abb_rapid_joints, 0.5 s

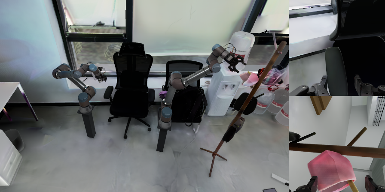R joints 9 -82 41 -119 -135 -258, 33 -1061 1053, -60 -76 -25, -10 -23 97, 87. L joints -11 -145 124 -73 -62 -276, 224 319 502, 43 -15 -89, -9 -99 13, 54. Camera -1464 -446 1932, 73 11 -68, 19 -98 5
T_ROB_R: MoveAbsJ [9.1,-82.4,41.1,-118.5,-134.8,-258.4], vmax, fine, tool0;
T_ROB_R: g_MoveTo 87.0;
T_ROB_L: MoveAbsJ [-11.1,-145.1,123.5,-72.9,-62.5,-276.3], vmax, fine, tool0;
T_ROB_L: g_MoveTo 54.2;

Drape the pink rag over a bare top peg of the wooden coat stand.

T_ROB_R: MoveAbsJ [9.6,-84.1,43.6,-119.8,-135.4,-258.4], vmax, fine, tool0;
T_ROB_R: g_MoveTo 87.6;
T_ROB_L: g_MoveTo 54.4;
